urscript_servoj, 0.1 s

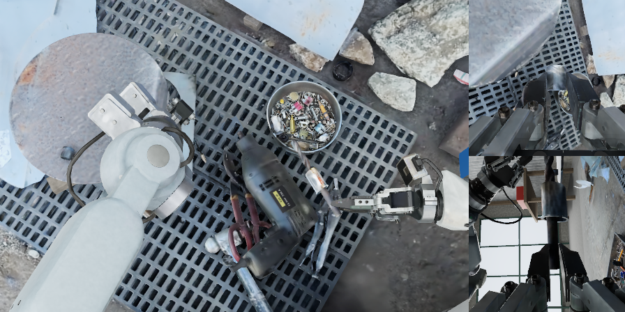R joints -88 42 0 107 103 -19 -34, 283 -24 324, 50 87 3, 1 3 -100, 10. L joints 152 33 -103 -109 -150 8 -43, 531 126 362, 44 -31 -84, 17 -89 41, 17. Camera 167 228 1373, 24 -14 -96, -50 -87 0
servoj([-1.5378, 0.7357, 0.0029, 1.8704, 1.7996, -0.3254, -0.5997]) # right
rq_move(229) # right
servoj([2.6454, 0.5833, -1.7903, -1.9057, -2.6135, 0.1437, -0.7502]) # left
rq_move(212) # left

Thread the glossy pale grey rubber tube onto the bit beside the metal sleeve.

rq_move(255) # right
servoj([2.6930, 0.5381, -1.7930, -1.8961, -2.5917, 0.2200, -0.5705]) # left
rq_move(255) # left
